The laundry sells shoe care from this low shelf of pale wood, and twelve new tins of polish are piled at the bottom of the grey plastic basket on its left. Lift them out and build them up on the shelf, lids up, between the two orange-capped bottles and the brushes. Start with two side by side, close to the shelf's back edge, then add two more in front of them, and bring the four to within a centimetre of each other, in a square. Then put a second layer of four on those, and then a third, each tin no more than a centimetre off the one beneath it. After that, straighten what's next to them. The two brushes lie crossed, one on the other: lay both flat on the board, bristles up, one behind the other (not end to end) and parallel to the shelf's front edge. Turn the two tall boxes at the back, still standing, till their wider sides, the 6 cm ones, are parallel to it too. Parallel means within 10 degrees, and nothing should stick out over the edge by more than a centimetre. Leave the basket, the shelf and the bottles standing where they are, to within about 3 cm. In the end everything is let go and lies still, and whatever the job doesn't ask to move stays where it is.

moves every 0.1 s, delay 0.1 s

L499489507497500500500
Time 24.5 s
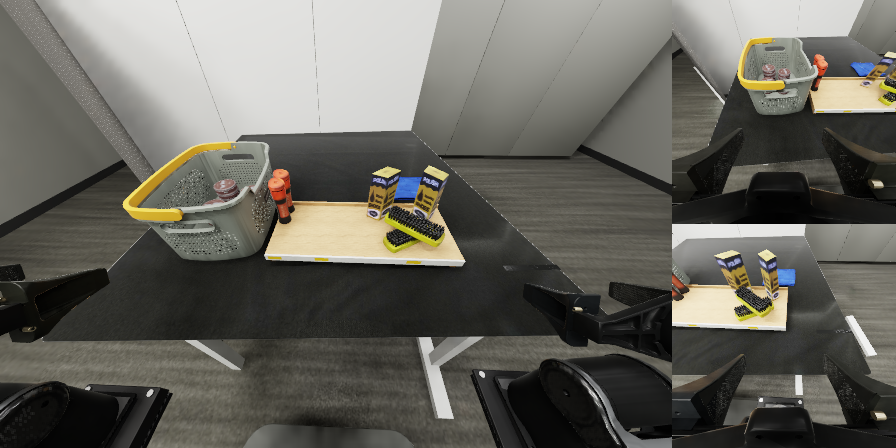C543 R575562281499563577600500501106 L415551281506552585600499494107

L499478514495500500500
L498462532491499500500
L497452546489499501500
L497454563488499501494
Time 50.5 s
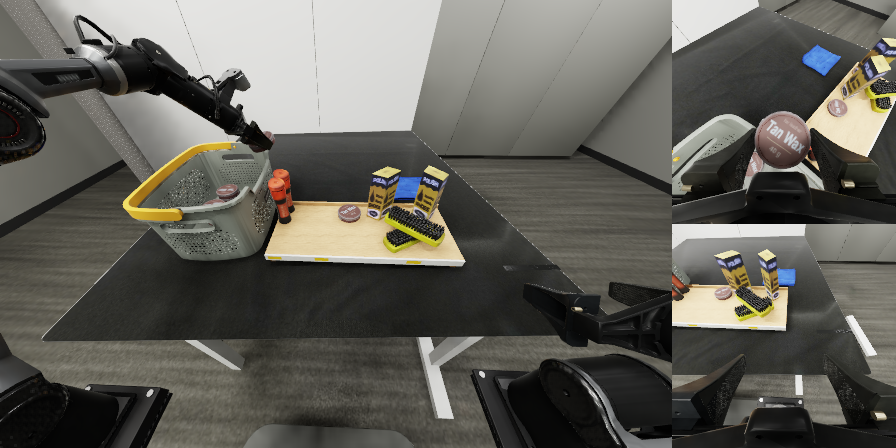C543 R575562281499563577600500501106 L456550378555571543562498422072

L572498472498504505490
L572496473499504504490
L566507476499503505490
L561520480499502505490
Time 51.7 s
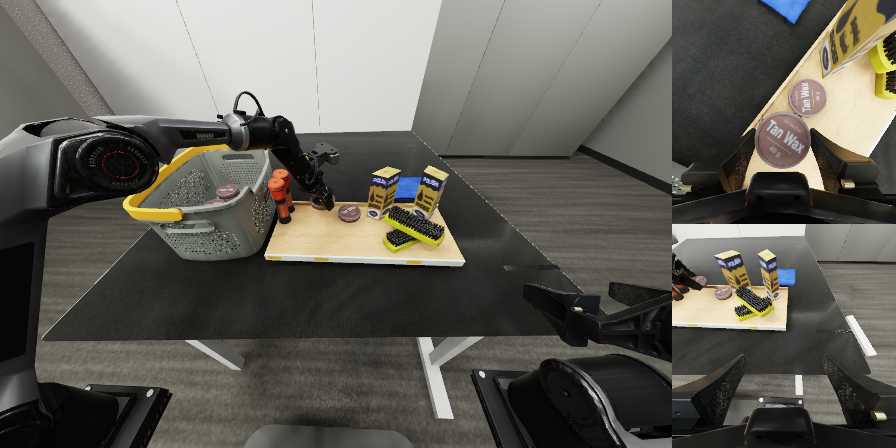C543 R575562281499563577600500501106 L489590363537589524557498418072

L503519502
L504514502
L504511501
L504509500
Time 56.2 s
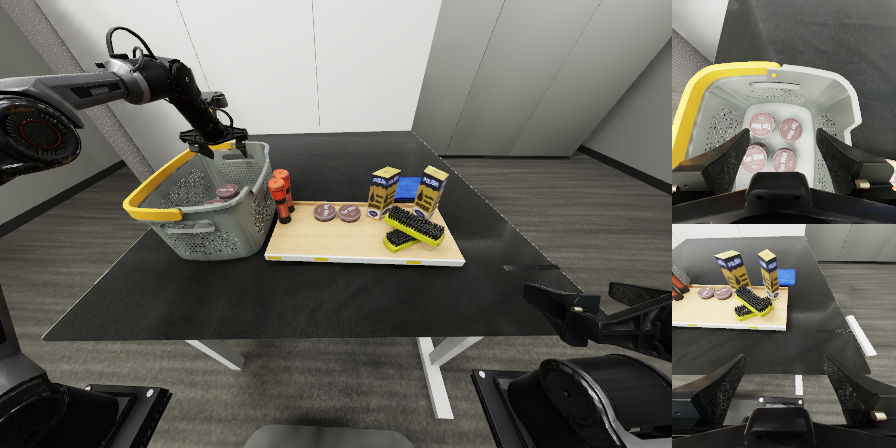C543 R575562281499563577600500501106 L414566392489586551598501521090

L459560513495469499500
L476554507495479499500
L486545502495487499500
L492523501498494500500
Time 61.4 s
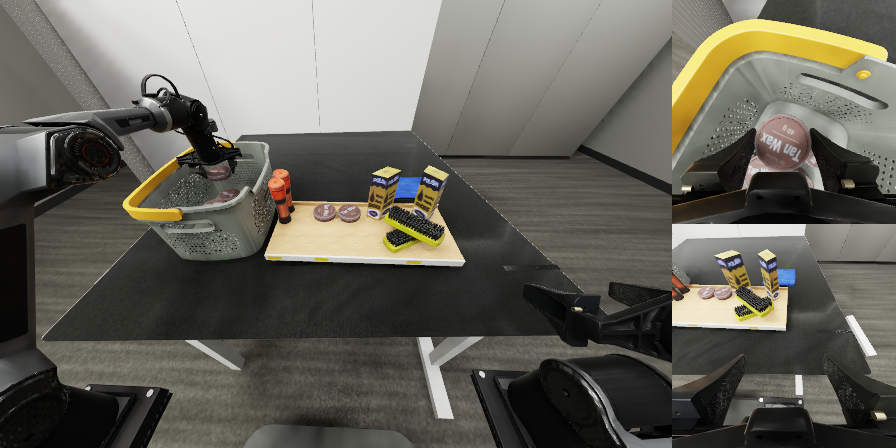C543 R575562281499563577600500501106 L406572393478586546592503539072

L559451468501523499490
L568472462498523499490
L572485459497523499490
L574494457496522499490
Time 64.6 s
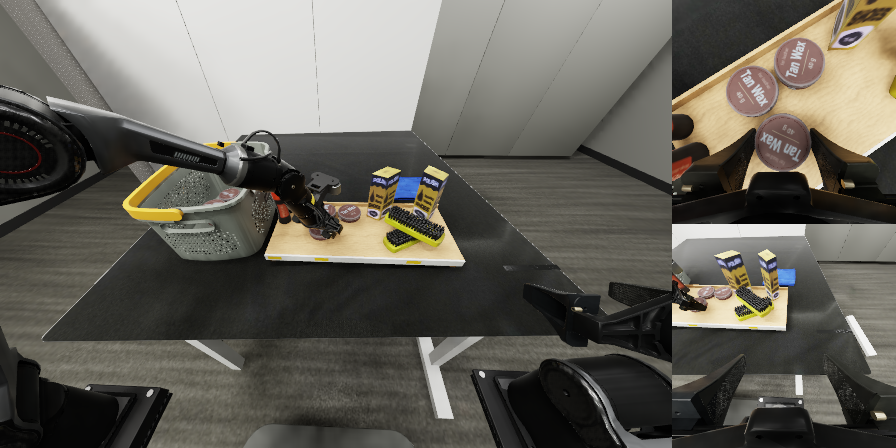C543 R575562281499563577600500501106 L489598346526589538581501442072

hold
L500501500
L500502500
L500502500500500500514
L500502500500500501513
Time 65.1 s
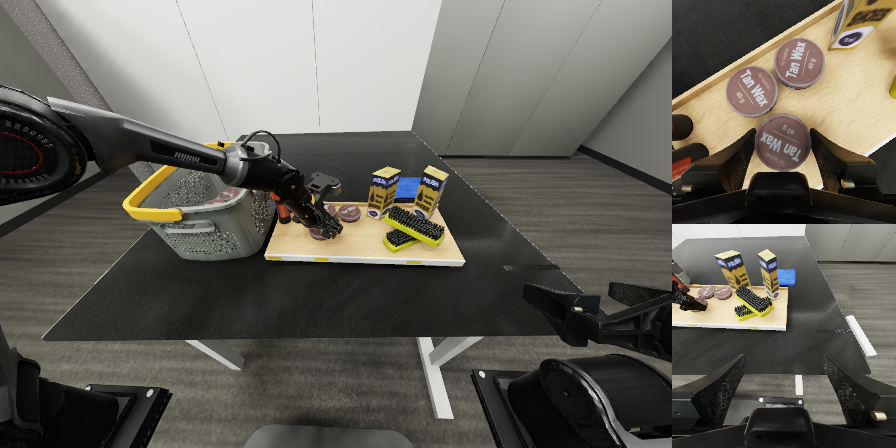C543 R575562281499563577600500501106 L489598346526589538581501442072

L500501500500500501511
hold
hold
hold
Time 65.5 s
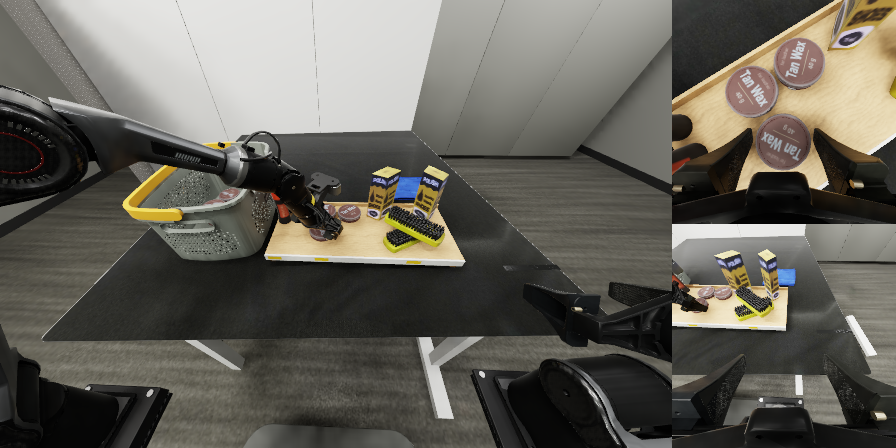C543 R575562281499563577600500501106 L489598346526589538581501442083

L500487499
L500473499
L498450500500499500500
L497429501501497499500
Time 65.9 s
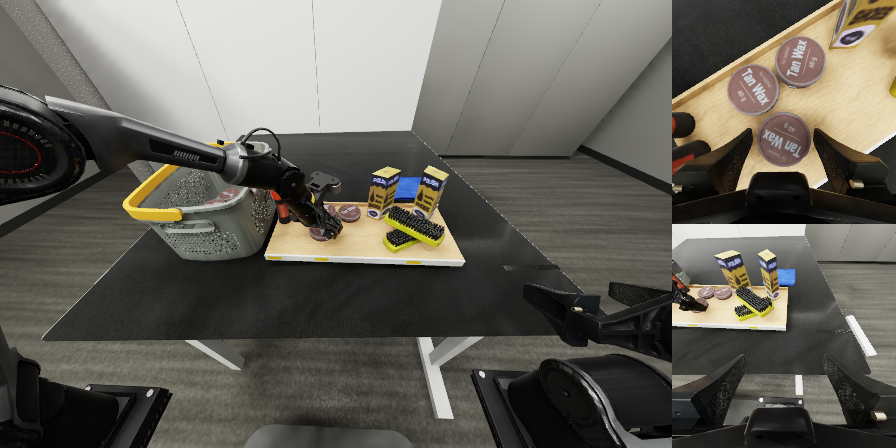C543 R575562281499563577600500501106 L488594346524590537582502443083

L489417504501491499500
L480416505500485499500
L463425508500478499500
L449434511500474500500
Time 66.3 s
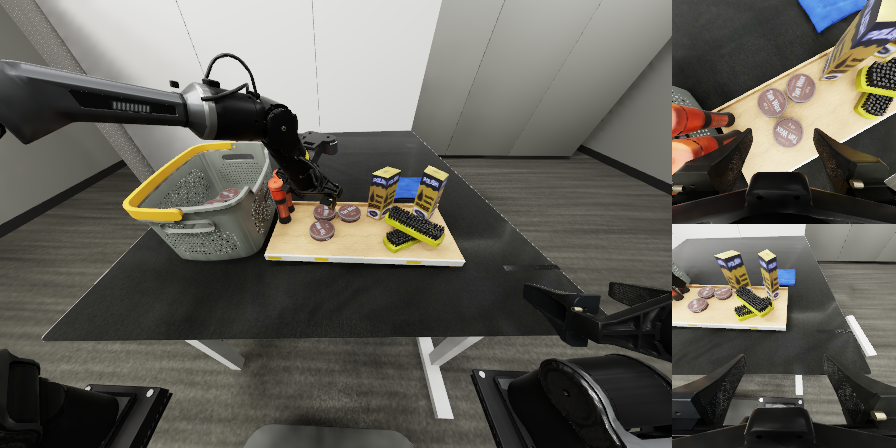C543 R575562281499563577600500501106 L485568348521589541588501453083

L434450516502470500500
L425461519504469500500
L420474521504469500505
L418484521503471500505
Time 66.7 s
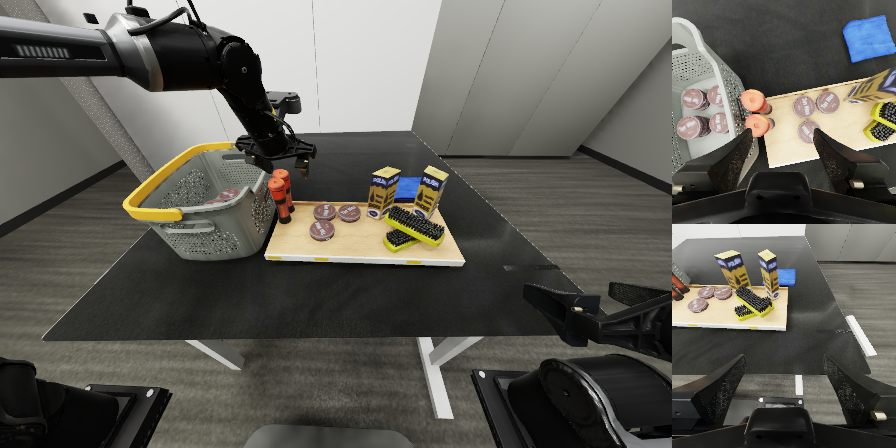C543 R575562281499563577600500501106 L465555355506587549599501485085

L417493519501472500505
L417497518500473501500
L418499518500473501500
L418502518500473501500
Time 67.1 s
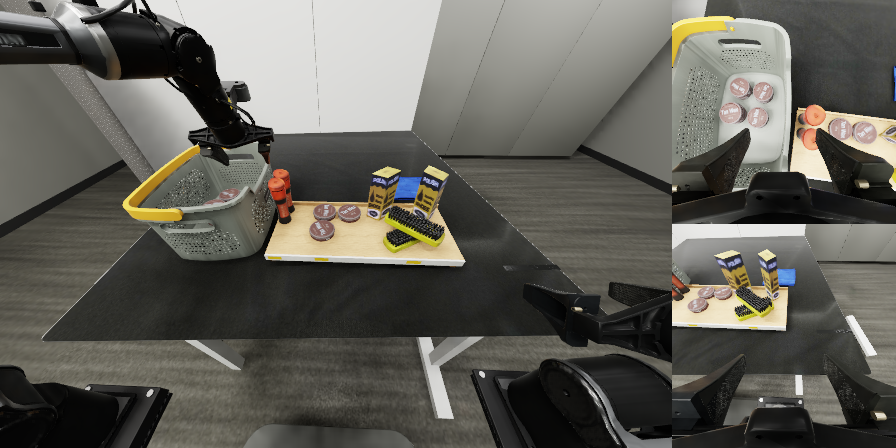C543 R575562281499563577600500501106 L438554363491587549599502516089

L421511518500472500500
L424521519499471500500
L433538517497471499500
L442549516497472499500
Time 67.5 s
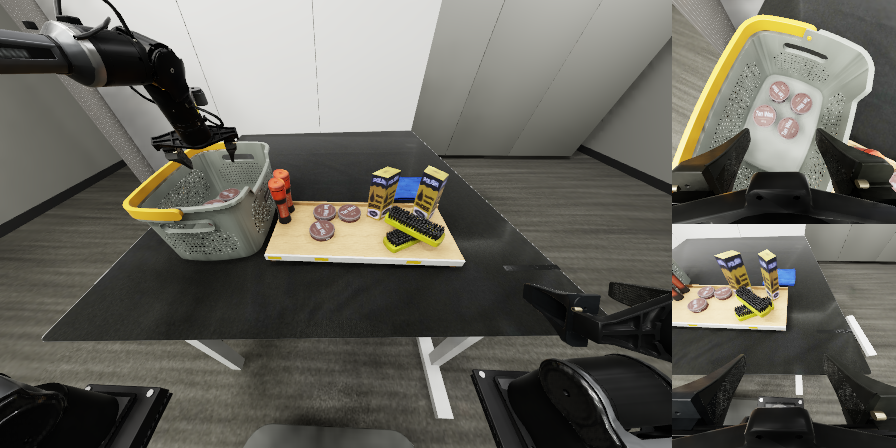C543 R575562281499563577600500501106 L416559368478588543590502543089

L459560512498476499500
L472566509500480500500
L485558505501487500500
L492549502501493500500
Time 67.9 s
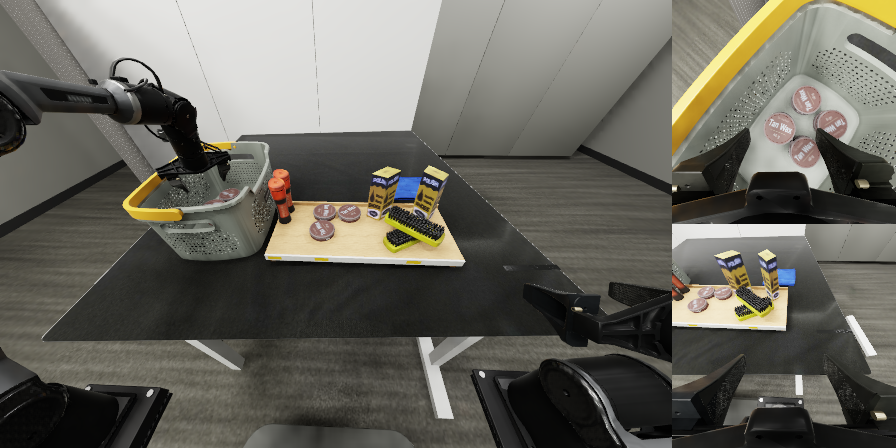C543 R575562281499563577600500501106 L403581372467589532574503567089

L496528500
L497512500
L497502500
L497500500
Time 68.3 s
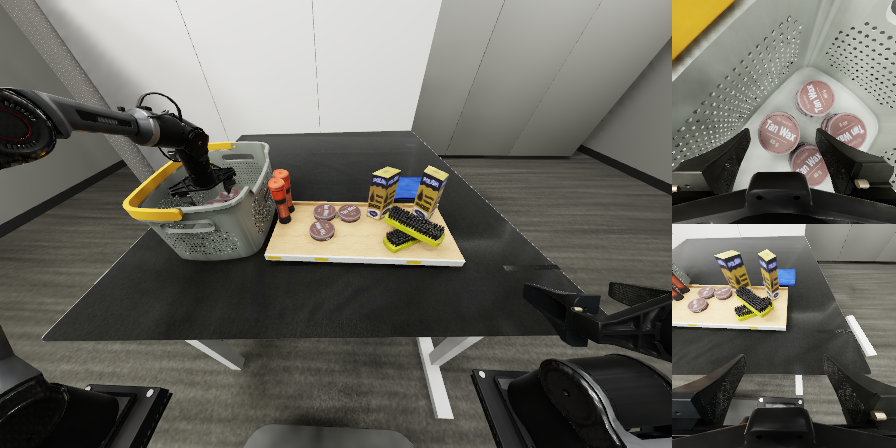C543 R575562281499563577600500501106 L402588372467589532573502569089

L497500499
L498500499
L498501499
hold
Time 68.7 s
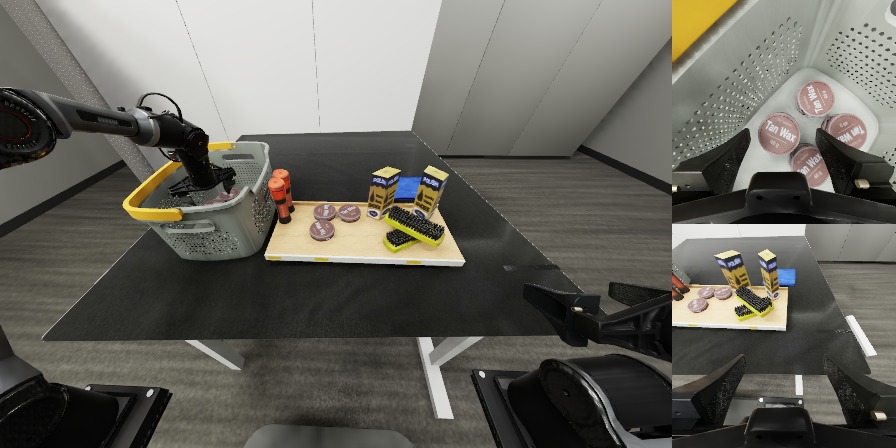C543 R575562281499563577600500501106 L402588372467589532573502569089

hold
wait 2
L497502499
L493504499
L494510499
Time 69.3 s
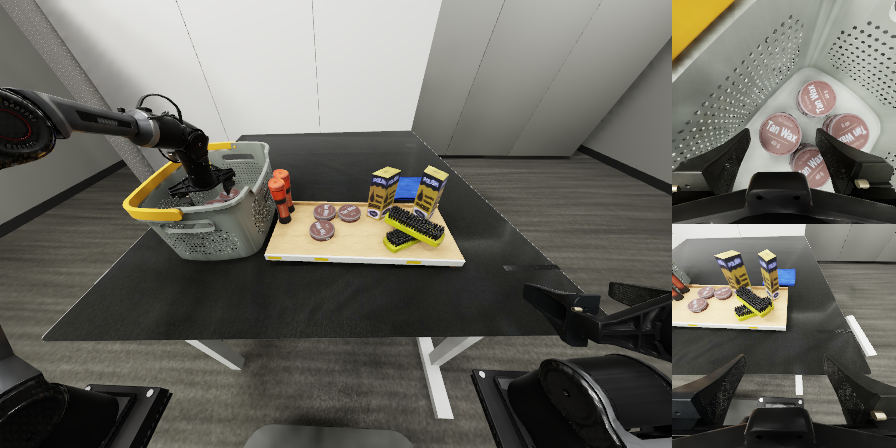C543 R575562281499563577600500501106 L401589372467589532573502569089

L496514499
L499518500
L500520500
L501518500
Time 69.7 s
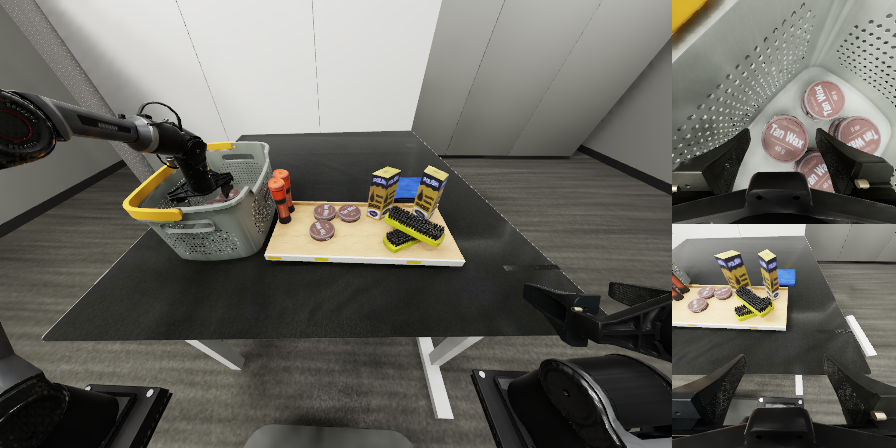C543 R575562281499563577600500501106 L400593372466588533572502569089

L500514500
L500508501
L500504500
L501503500
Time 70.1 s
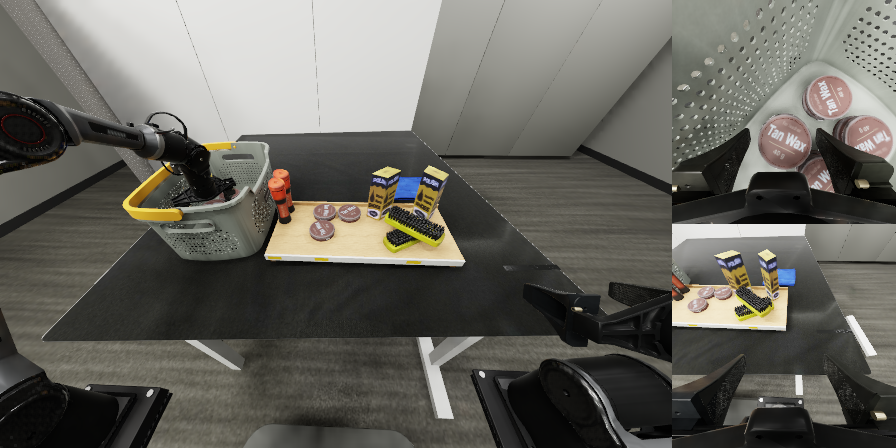C543 R575562281499563577600500501106 L400596372466588533572502569089

L501502500
L500502500
L500502500
L500502500
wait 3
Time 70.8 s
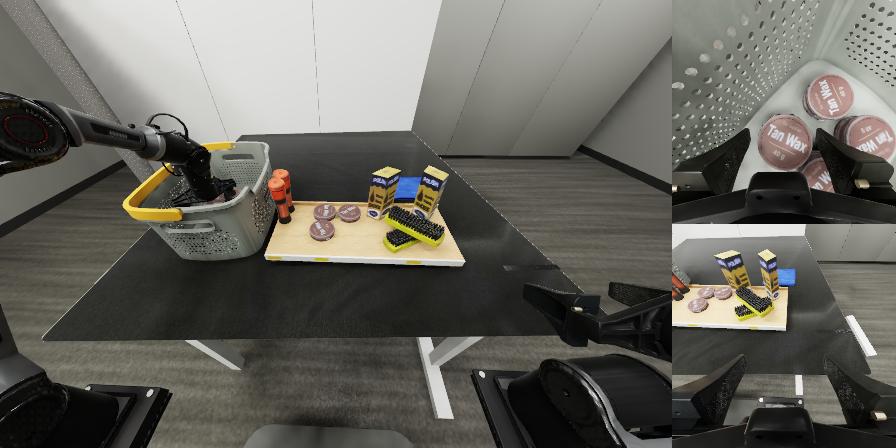C543 R575562281499563577600500501106 L400597372466588532572502569089

hold
L500500500500500500460
L500500500500500500460
L500499500500500500460
L500499500500500500460
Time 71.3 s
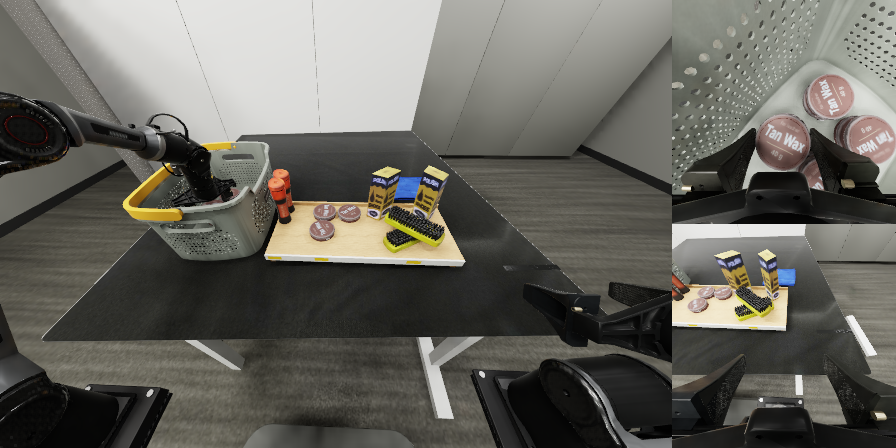C543 R575562281499563577600500501106 L400597372466588532572502569072

L500499500500500500460
L500500500500500500460
L500486500
L500472500
L501448500500503500490
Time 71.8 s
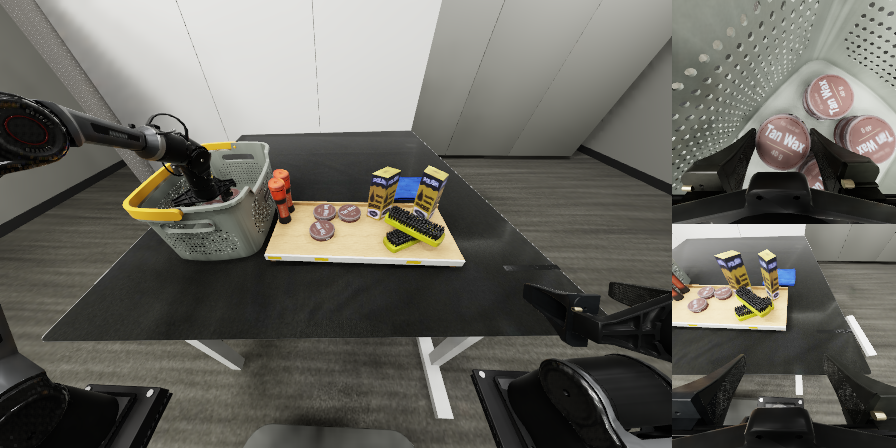C543 R575562281499563577600500501106 L400596372466589532573504568072

L503426500501505500490
L514415499502512500490
L524413495502517499490
L544428490503523500490
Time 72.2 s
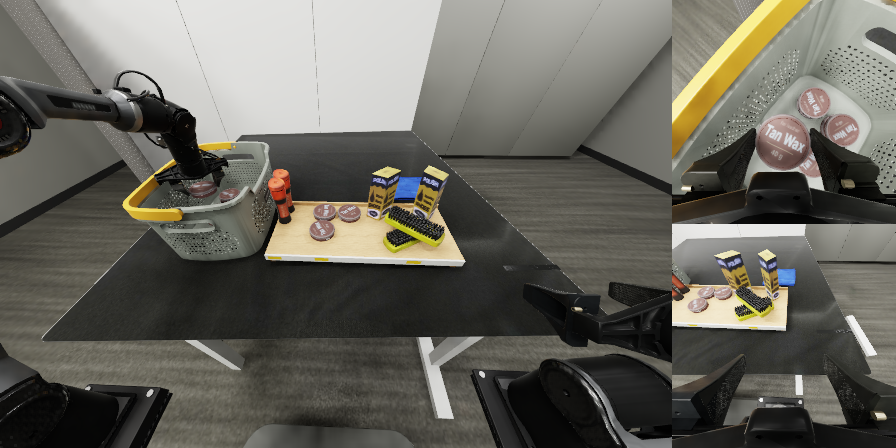C543 R575562281499563577600500501106 L401573372468588535579504561072

L561440486504526500490
L575460483503527500490
L581476481501527499490
L583489478499526499490
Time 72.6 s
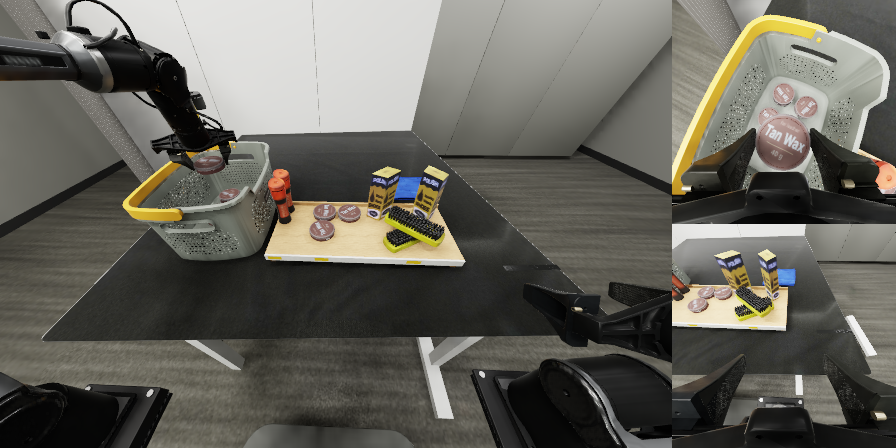C543 R575562281499563577600500501106 L422558368480587546593503536072

L583495476497526498490
L583496476497526498490
L582496476498526499490
L583494477500526499490
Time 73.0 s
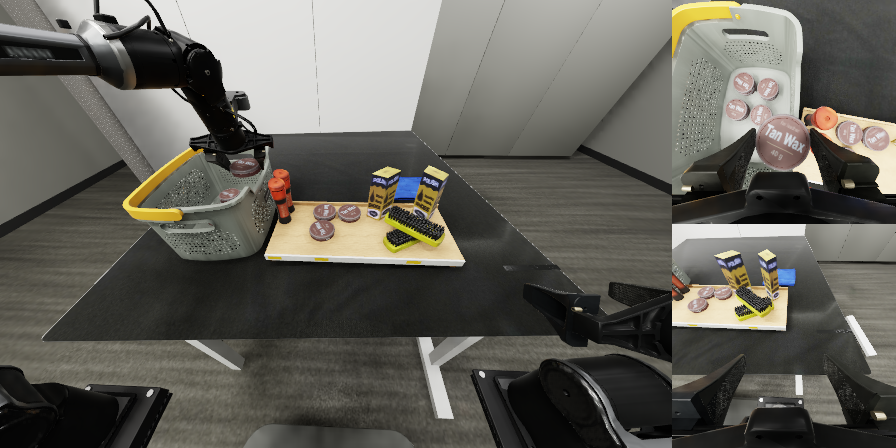C543 R575562281499563577600500501106 L449558360494589546600503507072

L584494479502526498490
L584497479503526498490
L584499480503525498490
L585505481502526498490
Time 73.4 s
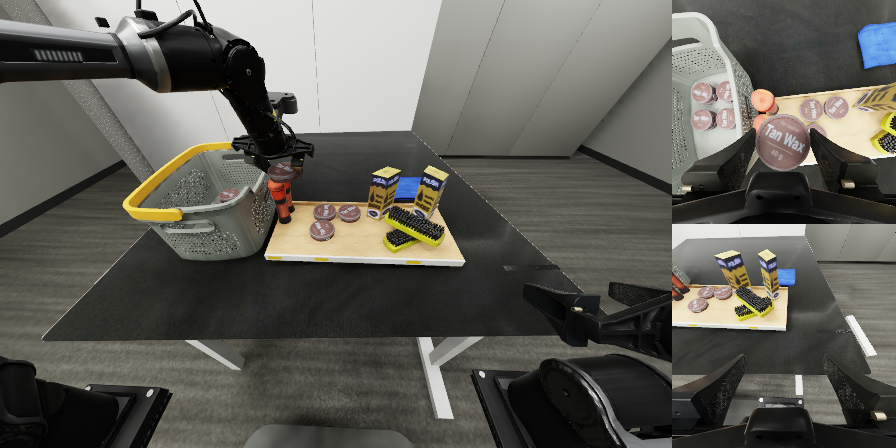C543 R575562281499563577600500501106 L474558353507588547598504478072

L584510481500527498490
L579524482498528498490
L573536482497528499490
L558551486498526499490
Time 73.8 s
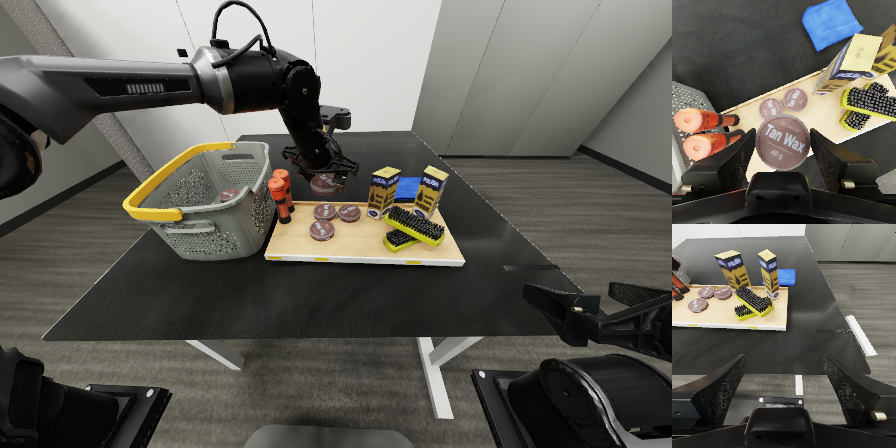C543 R575562281499563577600500501106 L498566347520589541587504450072

L545562489499524498490
L529560493500517497490
L517556496501511497490
L509540498501505497490
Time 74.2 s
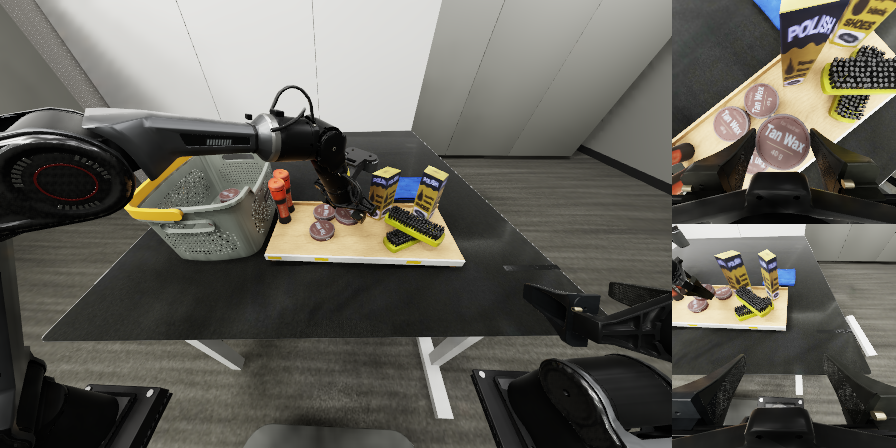C543 R575562281499563577600500501106 L508588344527590533574503432072

L506526501501502497490
L503515503501501497490
L502510504501500497490
L501507503
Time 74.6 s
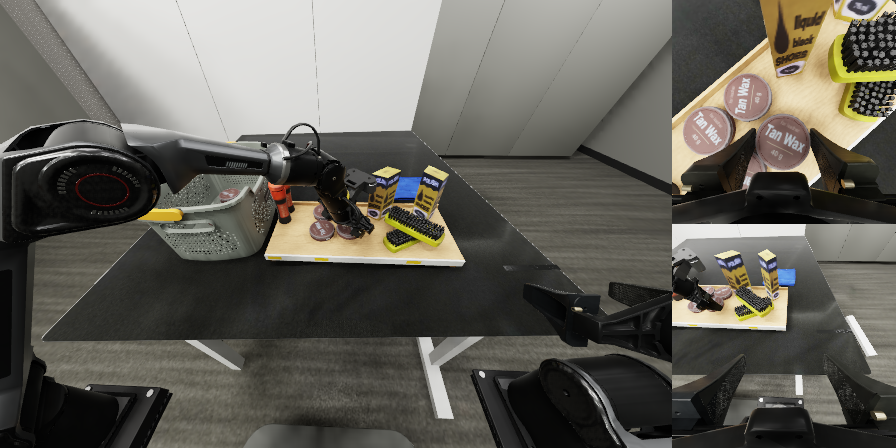C543 R575562281499563577600500501106 L508596344529590534572503431072

L501506502
L502503501
L502500500
L503499499
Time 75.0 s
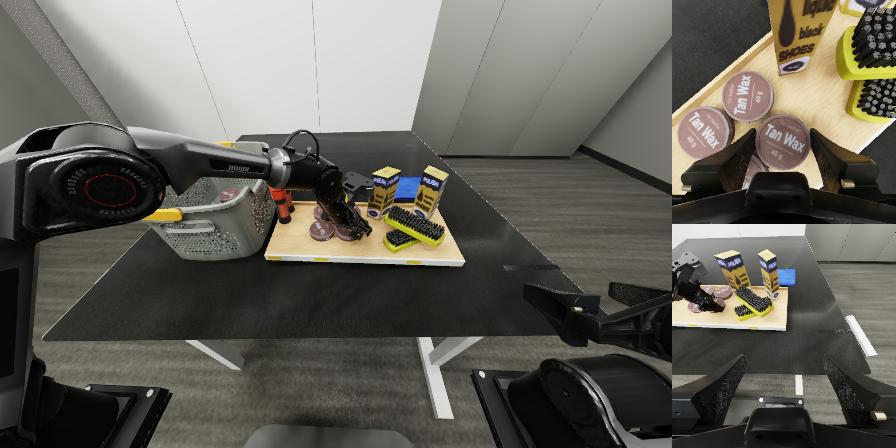C543 R575562281499563577600500501106 L507598345529590534572503431072

L503498499
L503498500
L503498499
L502498499
L501498500
L501498500
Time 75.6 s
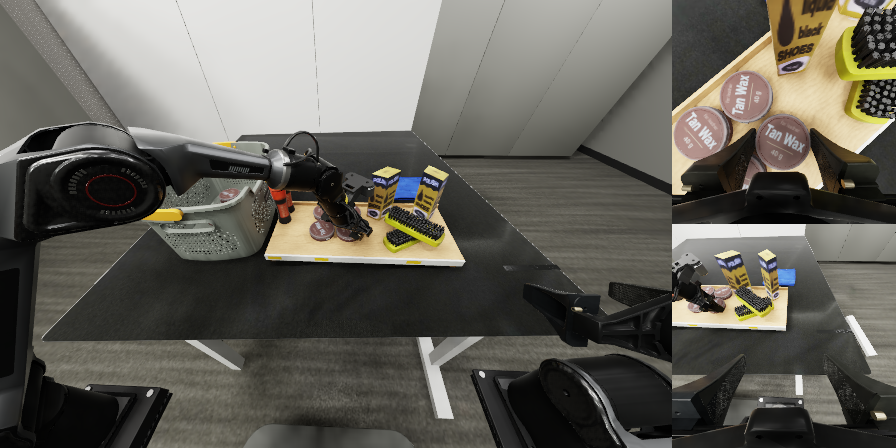C543 R575562281499563577600500501106 L508598344530589534573502431072

L501497500
L500497501
L500498501
L500498501
L500498501
L500498500
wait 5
